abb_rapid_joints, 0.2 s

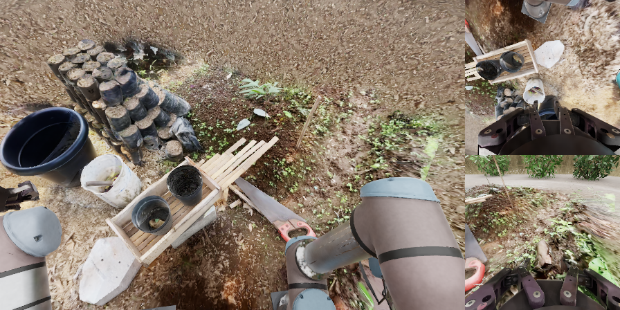R joints -9 -80 145 -152 -44 86, 264 -628 130, 70 -8 -71, -11 -99 0, 70. L joints 103 -122 105 -97 -90 -10, 314 460 538, 41 10 -91, -38 92 -7, 40. Camera 4 -24 1112, 56 -6 -83, -12 -99 0
T_ROB_R: MoveAbsJ [-9.3,-79.6,144.8,-152.1,-44.5,86.4], vmax, fine, tool0;
T_ROB_R: g_MoveTo 69.8;
T_ROB_L: MoveAbsJ [103.0,-121.8,104.7,-97.3,-89.7,-10.0], vmax, fine, tool0;
T_ROB_L: g_MoveTo 39.5;

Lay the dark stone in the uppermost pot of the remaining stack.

T_ROB_R: MoveAbsJ [-8.3,-76.7,145.1,-156.2,-44.5,87.7], vmax, fine, tool0;
T_ROB_R: g_MoveTo 69.2;
T_ROB_L: g_MoveTo 39.9;
